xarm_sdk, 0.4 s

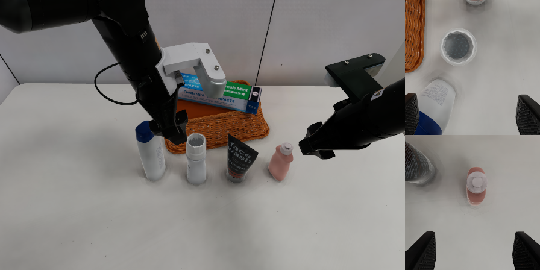R 266 -218 197, 39 18 -90, 40 -92 -1, 53. L 289 35 222, 8 -24 -97, -96 -28 -1, 70. Camera -8 -8 531, 65 -1 -76, 0 -100 1
right.set_servo_cartesian([266.0, -217.7, 196.8, -179.6, -25.5, 23.2])
right.set_gripper_position(450)
left.set_servo_cartesian([288.6, 34.9, 222.4, -179.5, -14.7, -73.7])
left.set_gripper_position(592)

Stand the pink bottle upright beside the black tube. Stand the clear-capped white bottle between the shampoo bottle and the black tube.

right.set_servo_cartesian([265.1, -218.7, 195.6, -179.8, -24.8, 23.3])
right.set_gripper_position(453)
left.set_servo_cartesian([291.5, 35.2, 228.6, -179.1, -15.9, -73.0])
left.set_gripper_position(597)
